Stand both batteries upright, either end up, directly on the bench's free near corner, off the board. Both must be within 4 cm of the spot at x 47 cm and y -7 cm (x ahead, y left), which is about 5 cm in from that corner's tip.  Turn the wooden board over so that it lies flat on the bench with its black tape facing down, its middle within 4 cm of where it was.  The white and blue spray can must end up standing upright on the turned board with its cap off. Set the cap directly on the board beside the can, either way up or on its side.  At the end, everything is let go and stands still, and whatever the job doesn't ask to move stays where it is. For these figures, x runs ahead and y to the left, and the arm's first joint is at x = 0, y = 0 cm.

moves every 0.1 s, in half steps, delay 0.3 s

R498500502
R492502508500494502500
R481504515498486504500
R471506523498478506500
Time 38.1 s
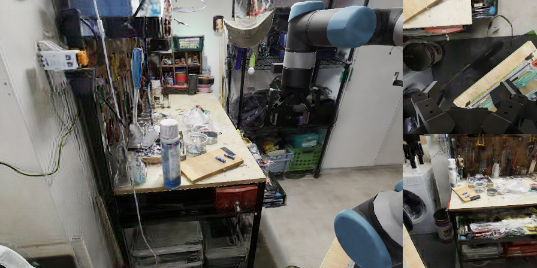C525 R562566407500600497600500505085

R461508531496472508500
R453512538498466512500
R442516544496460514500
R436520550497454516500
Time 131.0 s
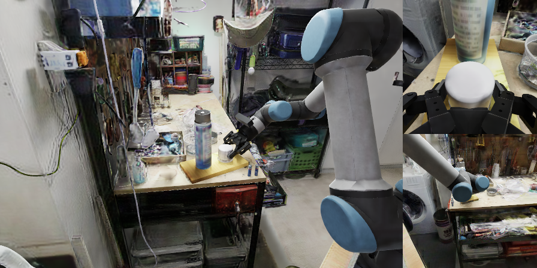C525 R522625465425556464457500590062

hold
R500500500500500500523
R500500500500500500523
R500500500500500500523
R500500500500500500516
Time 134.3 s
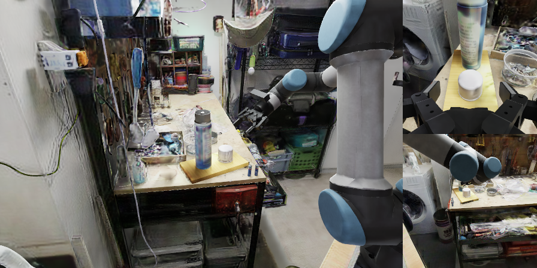C525 R538601472425556464457500590085

hold
hold
hold
hold
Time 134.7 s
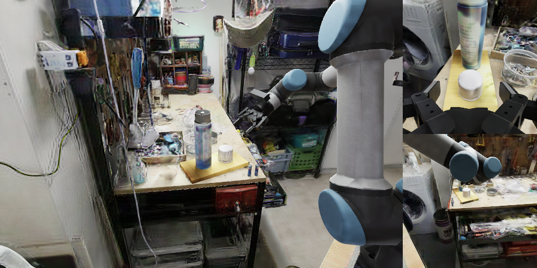C525 R538601472425556464457500590085

hold
hold
hold
hold
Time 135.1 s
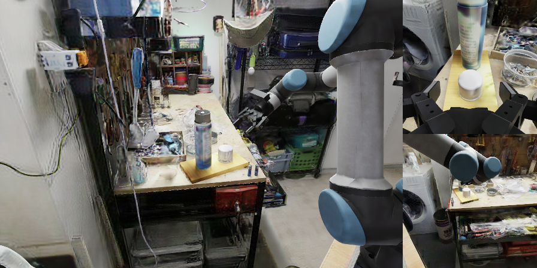C525 R538601472425556464457500590085

hold
hold
hold
hold
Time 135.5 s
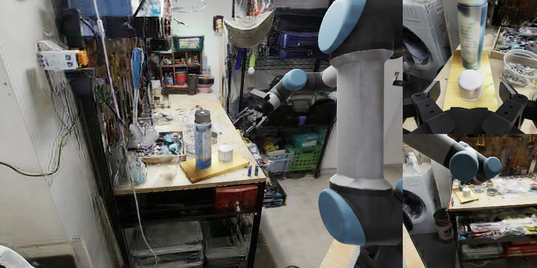C525 R538601472425556464457500590085

done
